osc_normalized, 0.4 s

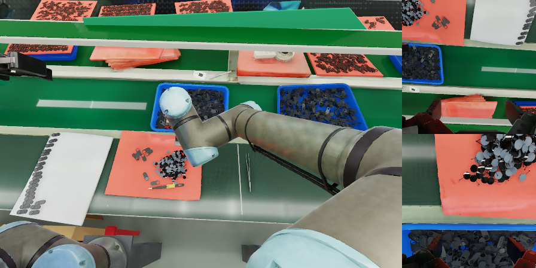R 455 54 73, 30 -1 -95, 3 100 0, 87. L 381 368 433, 50 1 -87, -3 100 0, 87. Camera 79 -9 755, 46 2 -89, 2 -100 -1

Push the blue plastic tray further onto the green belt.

[-0.071, 0.002, 0.458, 0.000, 0.000, 0.000, -1.00, 0.000, 0.000, 0.000, 0.000, 0.000, 0.000, -1.00]
